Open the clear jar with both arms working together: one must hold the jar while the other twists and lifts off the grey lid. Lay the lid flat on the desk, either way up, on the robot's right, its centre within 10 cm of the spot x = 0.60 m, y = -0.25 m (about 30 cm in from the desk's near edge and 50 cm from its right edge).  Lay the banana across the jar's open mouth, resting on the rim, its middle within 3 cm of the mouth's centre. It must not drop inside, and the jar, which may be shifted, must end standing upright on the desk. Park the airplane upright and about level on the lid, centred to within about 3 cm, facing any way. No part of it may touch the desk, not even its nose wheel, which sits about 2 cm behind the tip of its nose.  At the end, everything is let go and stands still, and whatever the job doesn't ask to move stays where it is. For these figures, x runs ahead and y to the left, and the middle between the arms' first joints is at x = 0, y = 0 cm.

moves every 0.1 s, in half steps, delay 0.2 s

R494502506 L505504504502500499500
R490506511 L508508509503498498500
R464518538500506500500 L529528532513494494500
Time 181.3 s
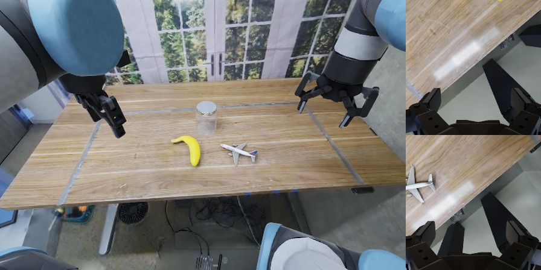C546 R568579339501600498580498440085 L442577330501600499580498440085

R442532563500512500500 L548550553522490489500
R414548597500518500500 L574576579533486485500
R389560621501522502500 L593596600541482480500
R373568638501524502500 L607610615549478477500
R362572647501526502500 L615616624553478475500
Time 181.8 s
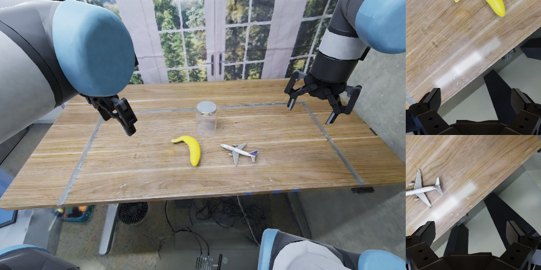C546 R563582346501600498577498436085 L447581336505600508582500442085

R358576652501526502500 L619620627554476474500
R355578654500526500500 L620622628554476474500
R353578655500526500500 L619622627554476474500
R353580655500528500500 L619622627556476473500
R353580655503528501500 L618622625556476473500
